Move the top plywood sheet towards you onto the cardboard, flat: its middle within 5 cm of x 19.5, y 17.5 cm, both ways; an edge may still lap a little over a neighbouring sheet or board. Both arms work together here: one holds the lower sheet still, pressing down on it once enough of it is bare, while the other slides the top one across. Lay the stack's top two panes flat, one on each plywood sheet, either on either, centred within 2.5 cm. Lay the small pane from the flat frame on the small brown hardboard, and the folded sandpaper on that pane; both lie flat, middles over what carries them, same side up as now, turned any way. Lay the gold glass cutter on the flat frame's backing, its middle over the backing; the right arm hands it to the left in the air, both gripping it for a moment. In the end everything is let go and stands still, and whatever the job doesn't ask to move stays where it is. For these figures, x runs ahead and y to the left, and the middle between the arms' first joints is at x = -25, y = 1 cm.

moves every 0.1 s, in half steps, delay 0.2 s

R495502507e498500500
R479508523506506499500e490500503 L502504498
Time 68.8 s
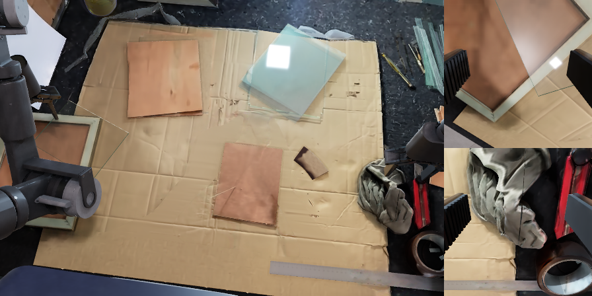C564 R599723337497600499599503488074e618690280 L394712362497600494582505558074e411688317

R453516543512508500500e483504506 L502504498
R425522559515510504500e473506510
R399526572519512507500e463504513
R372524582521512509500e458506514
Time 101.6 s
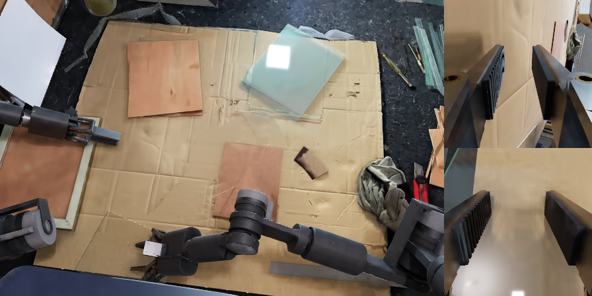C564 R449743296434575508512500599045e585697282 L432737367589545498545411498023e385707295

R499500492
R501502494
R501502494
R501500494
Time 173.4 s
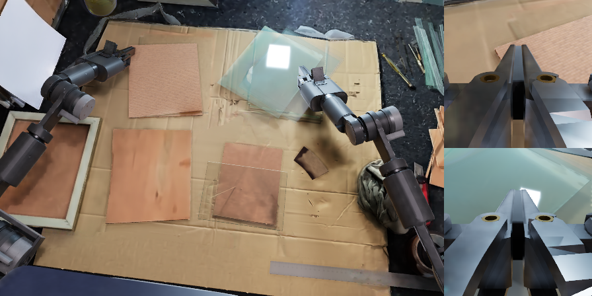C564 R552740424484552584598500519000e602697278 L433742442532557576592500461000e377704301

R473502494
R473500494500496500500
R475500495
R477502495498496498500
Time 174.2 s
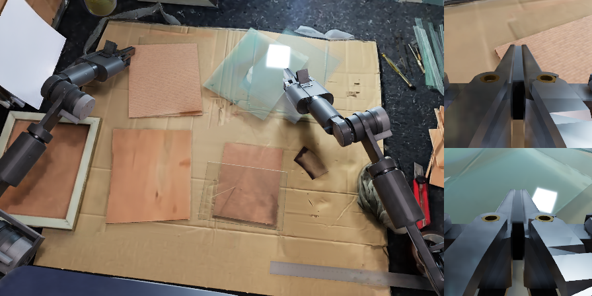C564 R541740421479552583597500525000e599697279 L433742442532557576592500461000e377704301

R473500494
R473502492500496500500
R475502493
R477502495500496500500
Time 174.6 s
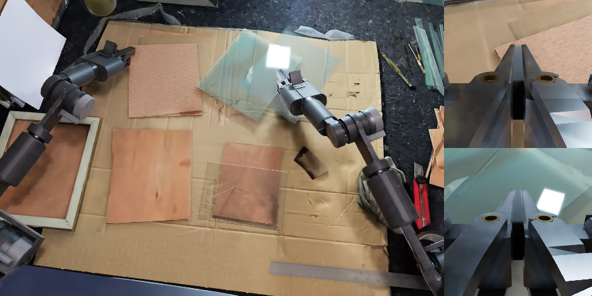C564 R536740420477552582596500528000e597698279 L433742442532557576592500461000e377704301

R473500494
R471500494500496500500
R473500496
R477502495498496500500
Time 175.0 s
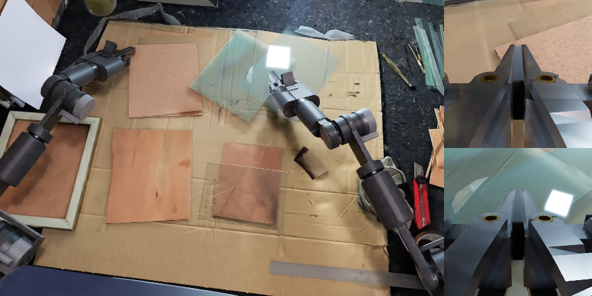C564 R530740419474552582595500530000e595698280 L433742442532557576592500461000e377704301

R473500494498494500500
R473500496
R477500497500498500500
R475500495500496500500
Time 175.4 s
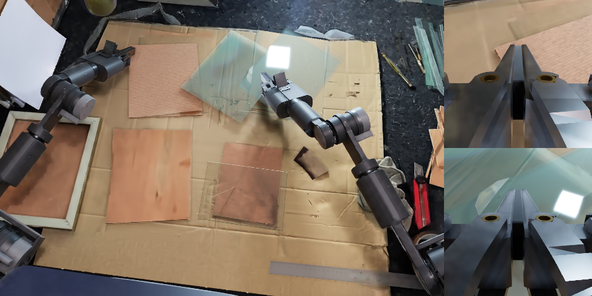C564 R525740418472552580594500533000e594697280 L433742442532557576592500461000e377704301

R473500494
R471500494500496500500
R473500496
R477500497500496500500
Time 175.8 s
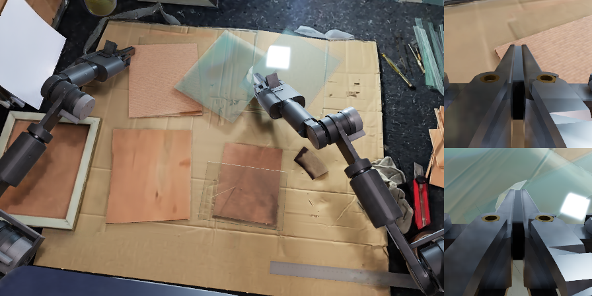C564 R520739417470552580594500535000e591697281 L433742442532557576592500461000e377704301

R473500496
R473502496500496500500
R473500494
R477500495500496500500
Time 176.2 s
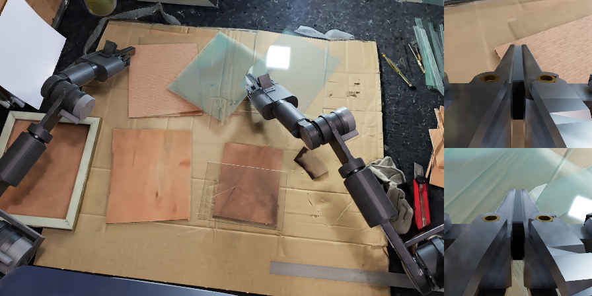C564 R514739416468552579593500538000e589697282 L433742442532557576592500461000e377704301

R471502496
R471500496500496500500
R475500495
R477500497500496498500
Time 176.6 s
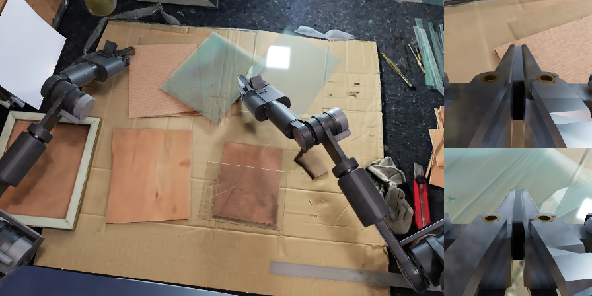C564 R509740416466552578591500540000e587697282 L433742442532557576592500461000e377704301

R471500496
R471500496500496500500
R473500496
R477500497500496500500
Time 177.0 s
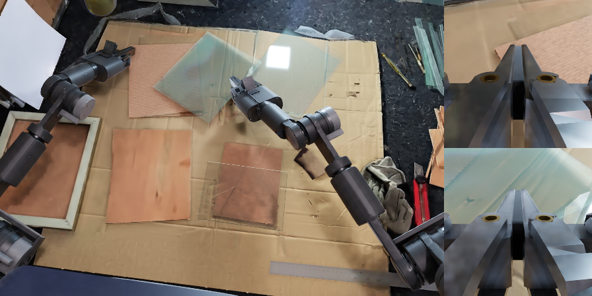C564 R504740415464552577590499543000e584696283 L433742442532557576592500461000e377704301

R471500494
R471500496500496500500
R473500496
R477500497500498500500
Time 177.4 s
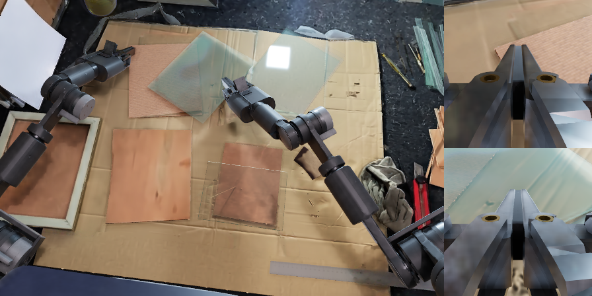C564 R498740414462552576589500545000e582696284 L433742442532557576592500461000e377704301

R471498496500496500500
R471498496
R475500497500496500500
R473500498
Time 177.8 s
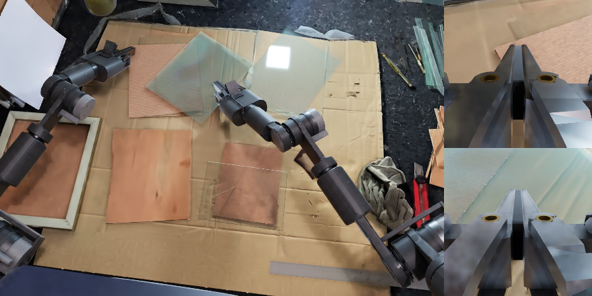C564 R493742412460553575588500547000e579695284 L433742442532557576592500461000e377704301

R473498498500496500500
R469498496
R475498497
R473498496500496500500
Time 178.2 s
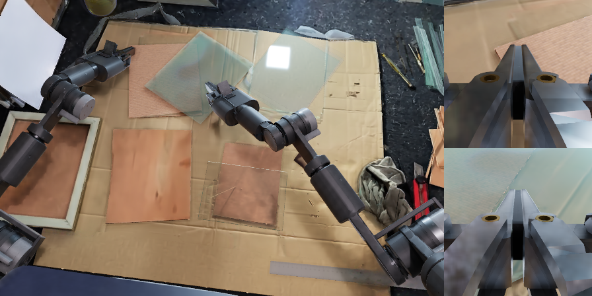C564 R487741411458553574587500550000e576694286 L433742442532557576592500461000e377704301

R471500498e491488511
R474498500500496500500
R473498498
R478498499
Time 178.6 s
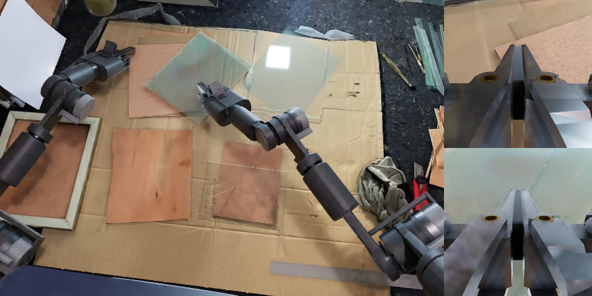C564 R482741411456553573586500552000e573693287 L433742442532557576592500461000e377704301

R477500497500496500500
R480500499
R484500500
R484498498
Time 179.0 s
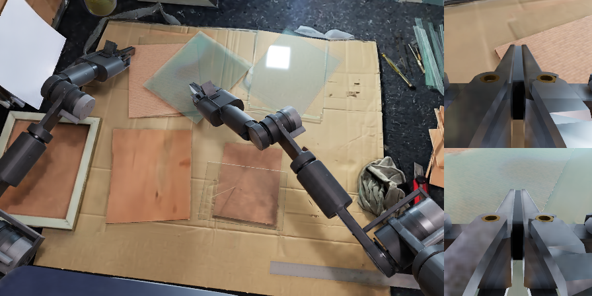C564 R477741410454553572584500554000e571691288 L433742442532557576592500461000e377704301

R486498498500498502500
R490500497e503492510
R494502499
R492500501
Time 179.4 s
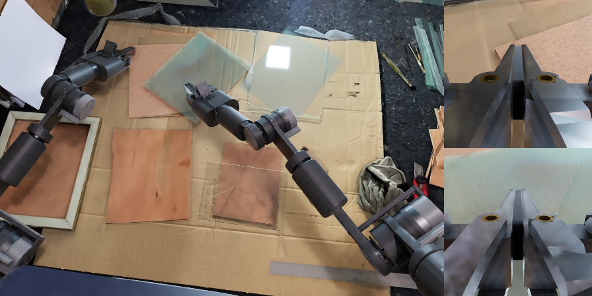C564 R474741410454552571584501554000e569691289 L433742442532557576592500461000e377704301

R490500499500498500500
R492500499
R494500501
R492500499
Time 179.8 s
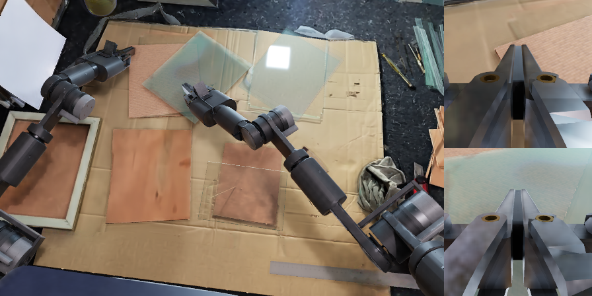C564 R472741410453552571583500555000e568689290 L433742442532557576592500461000e377704301

R492500499
R494500501
R496500501500498500500e503490510
R496500499e505490509
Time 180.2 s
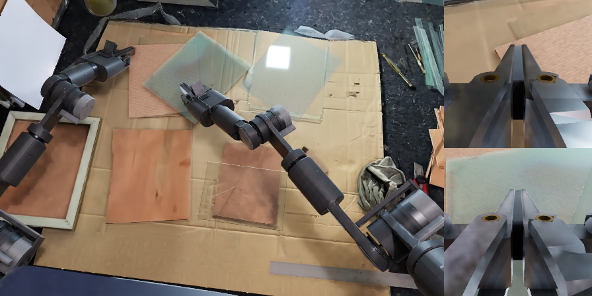C564 R470741410453552571583500555000e567689290 L433742442532557576592500461000e377704301

R498500502
R496500501
R496500499
R496502499
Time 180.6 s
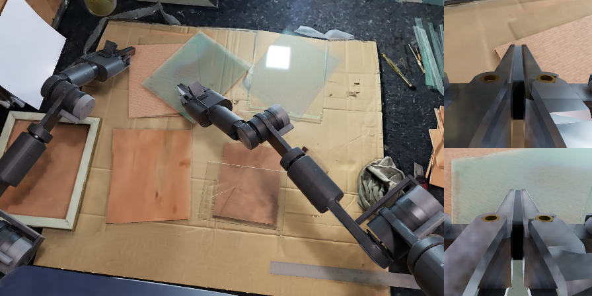C564 R469741410452552570583500556000e567687291 L433742442532557576592500461000e377704301

R496502501
R496500501
R494500501
R496500499500498500500e503490510
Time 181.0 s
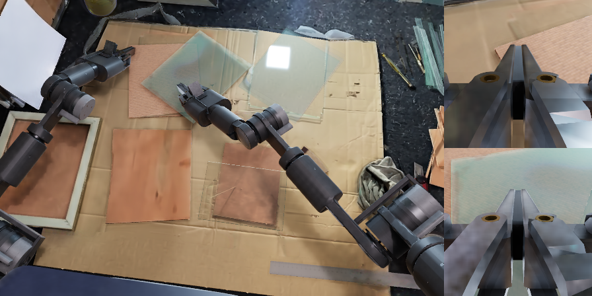C564 R469741410452552571583500556000e567687292 L433742442532557576592500461000e377704301

Re505490509
hold
hold
hold
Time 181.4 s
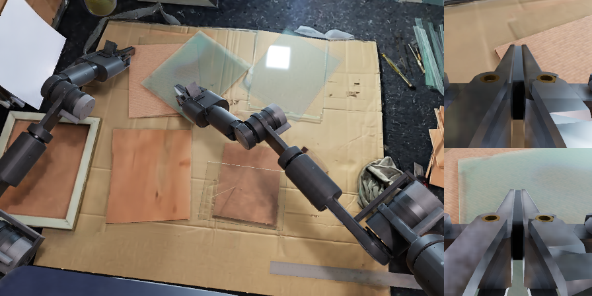C564 R467741409451552570582501557000e567686292 L433742442532557576592500461000e377704301

R504490499
R508478497
R506480497
R511492492
R520498487500502500500
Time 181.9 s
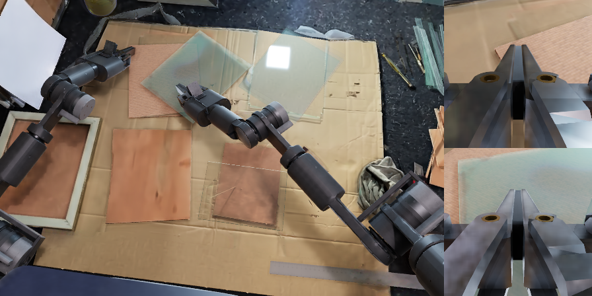C564 R468740409451553570582500557000e569687292 L433742442532557576592500461000e377704301

R524498487
R520502487
R522502487500502500500
R524500485
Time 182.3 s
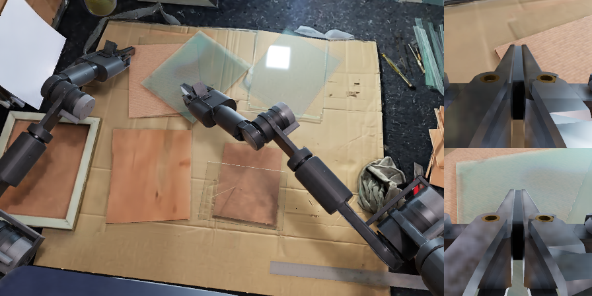C564 R472738407452552571583500556000e573689291 L433742442532557576592500461000e377704301

R524502483
R520502487500502500500
R520502487
R522502485
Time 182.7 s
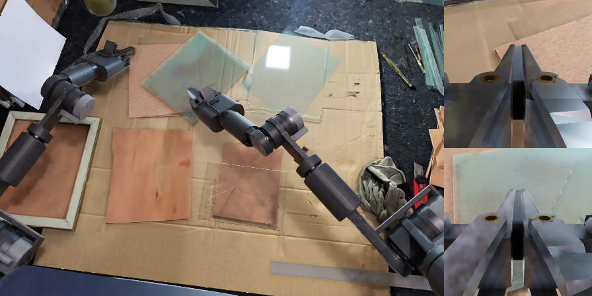C564 R477738404453552571583500555000e578692288 L433742442532557576592500461000e377704301

R526502484500502500500
R522502485
R511508490
R504512497
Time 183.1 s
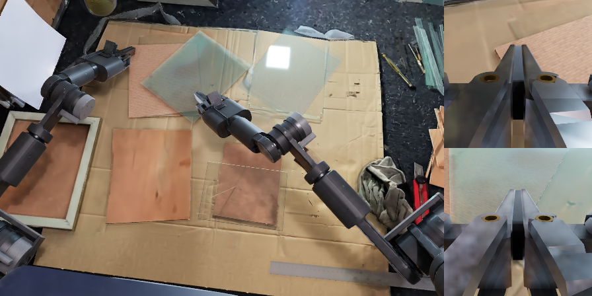C564 R481738401454552572584500554000e582694286 L433742442532557576592500461000e377704301

R500516500
R498518500
R496512499
R494504497
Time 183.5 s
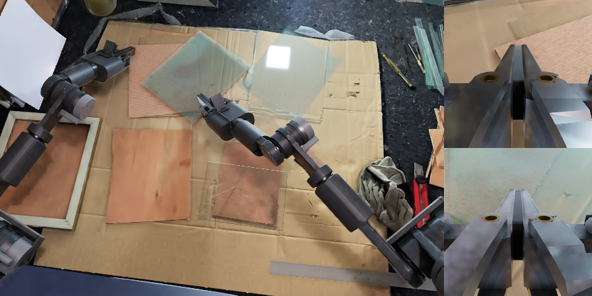C564 R483740401454552572584500554000e583695284 L433742442532557576592500461000e377704301

R488498498
R483498496
R477498495500496500500e493492511
R471500494e492488513
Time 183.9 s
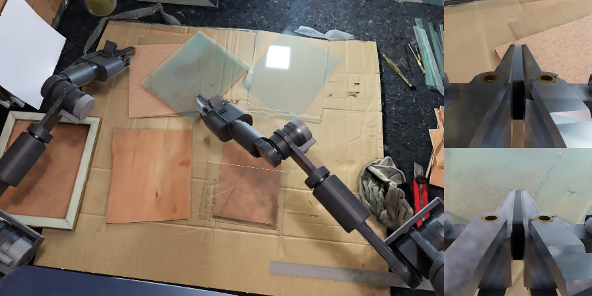C564 R482741400454552572584500554000e582695284 L433742442532557576592500461000e377704301

R471498496500496500500
R477498497
R479498497
R473498496500496500500
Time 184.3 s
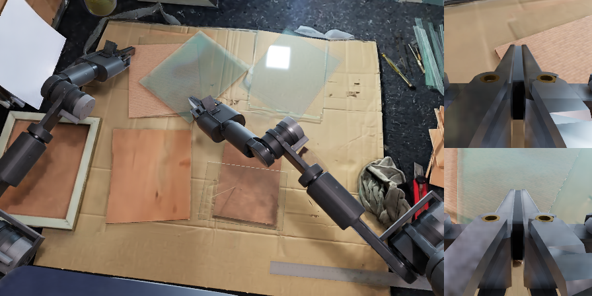C564 R477741400452552571583500556000e580694286 L433742442532557576592500461000e377704301

R475498497
R478498499
R471498496500496500500
R475498495
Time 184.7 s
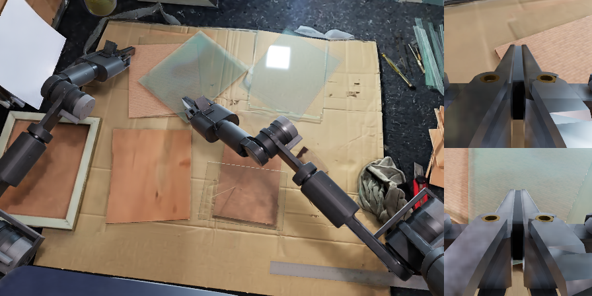C564 R472741399451552570582500557000e577693287 L433742442532557576592500461000e377704301

R477498497
R471498498500496500500
R475498497
R480498499
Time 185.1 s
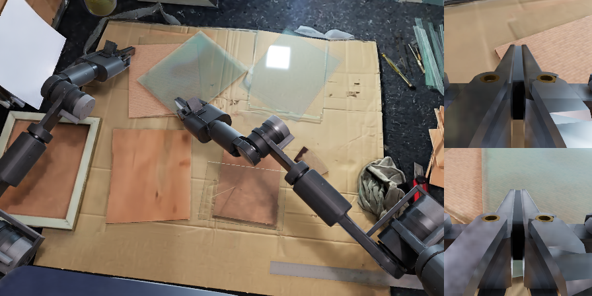C564 R467741398450552569581500559000e573692288 L433742442532557576592500461000e377704301

R471498496500496500500
R475498495
R478498499
R471498498500496500500
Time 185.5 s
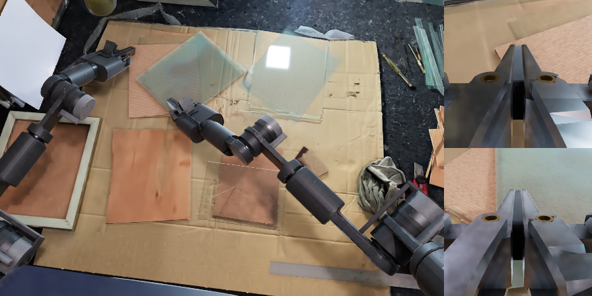C564 R462741398448553568579500561000e570690289 L433742442532557576592500461000e377704301

R475498497
R478496499
R471498498500498502500
R475498497
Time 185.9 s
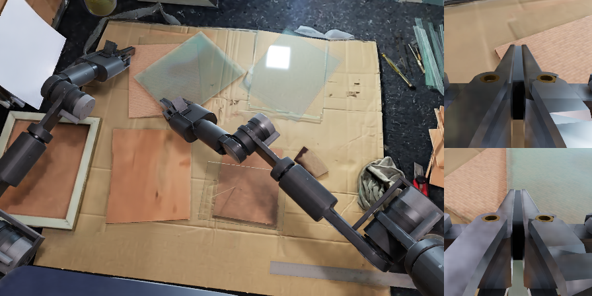C564 R458741398447553567578500562000e567688290 L433742442532557576592500461000e377704301

R476498499500496500500e487482512
R472498500e482480515
R478498501
R476496499500498500500
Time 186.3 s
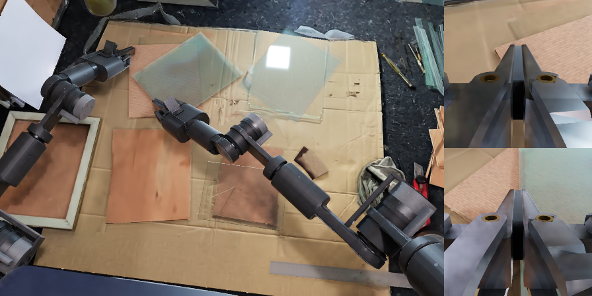C564 R452741398446552566577500564000e563686291 L433742442532557576592500461000e377704301

R471498498500496500500
R475498497
R488486500 L500488500
R496474499 L500476500
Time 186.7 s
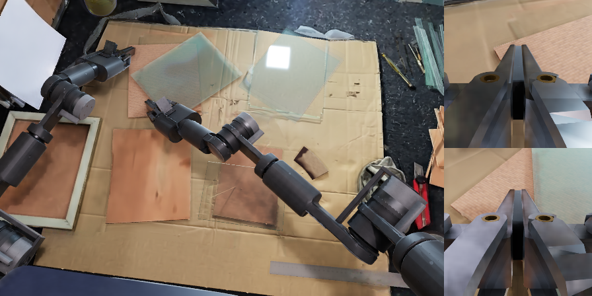C564 R448742397445553565576500565000e559684292 L433742442532557576592500461000e377704301

R500480500 L498480500
R500480502 L500478502502500500515
R500474502 L500474500500500500515
R498480500 L500482500500500500514
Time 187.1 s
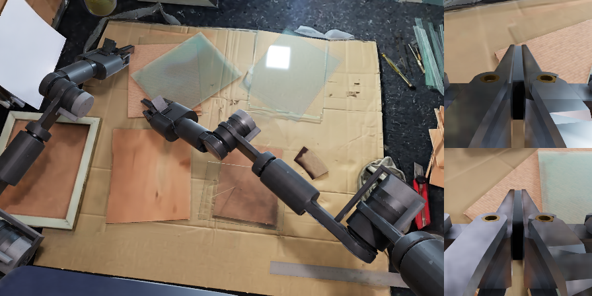C564 R446739396444553564575500566000e559683293 L433739441532557576592500461000e377704301

R498480500 L500480502502500500520
R500474500 L500476500500500500517
R500480502 L500482502500500500512
R500480502 L500480502500500500518
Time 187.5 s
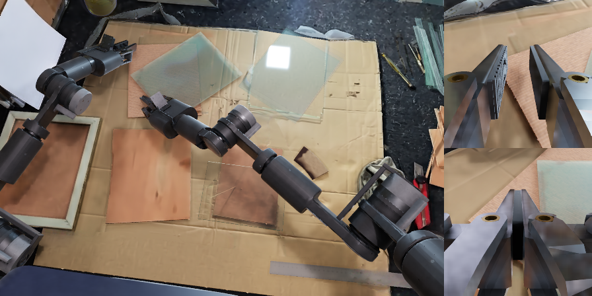C564 R446735396444553564575500566000e560683294 L433735441532557576592500461023e376703302

R500476500e510486513 L500474500500500500517
R498480500e508486513 L500480502502500500512
R500492502 L500494502
hold
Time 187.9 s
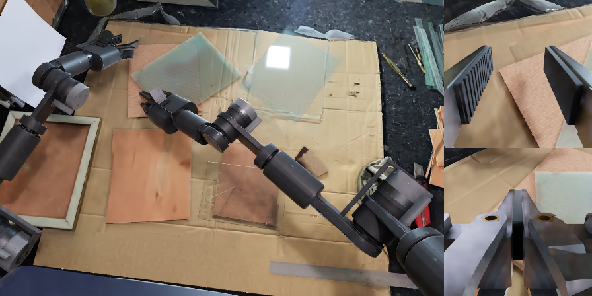C564 R446730396444553564576501565000e561682295 L433730441532557576592500461043e376702303

hold
hold
R510502503 L500506500500500498486
R523508505500502500500 L500512500500500500486
R529510504 L498516500500500500490
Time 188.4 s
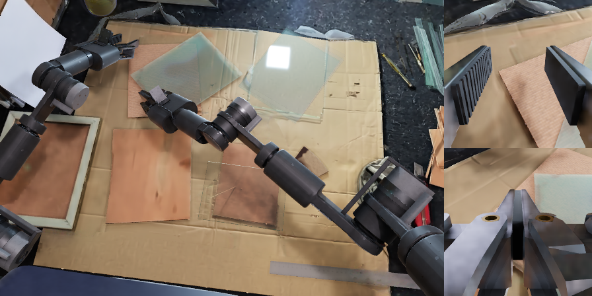C564 R446730396444553564576501565000e562681296 L433730441532557576592500461042e376702303

R525510503500504500500 L500516500
R525510505 L500516500498500500487
R525510503 L500516500500500500487
R529512504500504500500 L500516500500500500491
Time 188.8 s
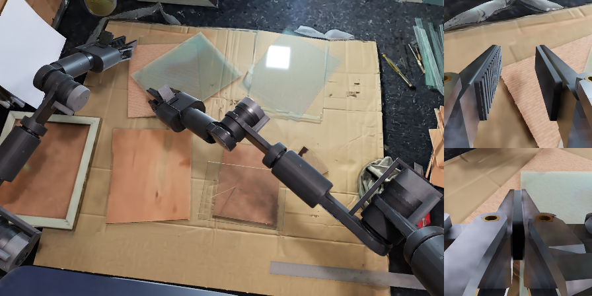C564 R451730398446552566577500564000e565682296 L433732441532556576592500461028e376703303

R527510504 L500518498
R522512501 L500514500500500500486
R527512504500504500500 L500516500500500500486
R529512504 L500518500500500502494
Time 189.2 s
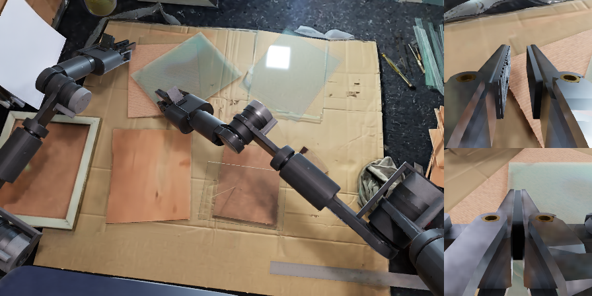C564 R457732399447552567578500562000e569684294 L433735442532557576592500461010e376703302

R524510501 L500516500
R527510502500504500500 L500514500
R527510504 L500512500
R525512503500502500500e520500501 L500510500
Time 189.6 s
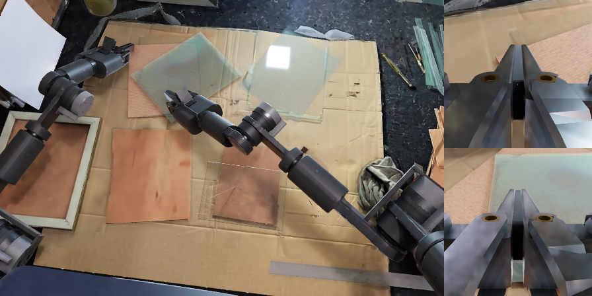C564 R462734400448552568580500561000e573686294 L433738442532557576592500461000e377704302

R527510504500504498500 L500510500
R527510504 L500508498
R525510503500502500500 L499508496
R529510504 L499506496
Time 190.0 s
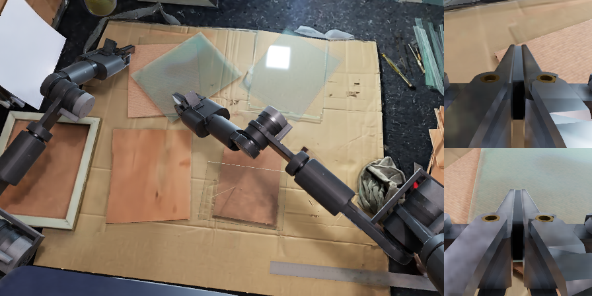C564 R467737400450553569581500559000e576687293 L433740442532557576592500461000e377704301

R525510503500504500500 L500506498
R514514502 L500504498
R502518500
R500518498
